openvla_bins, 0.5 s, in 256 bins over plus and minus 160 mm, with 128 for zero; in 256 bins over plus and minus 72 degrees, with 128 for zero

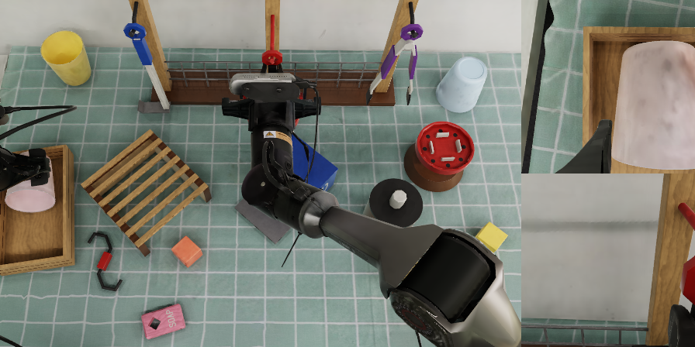R 18 -156 825, 2 -82 57, 100 0 -3, 12. L -379 1 846, -3 8 100, 99 -15 4, 78. Camera 862, -2 -41 -91

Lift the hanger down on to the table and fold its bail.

124 127 126 128 121 130 0 128 128 128 128 128 128 200
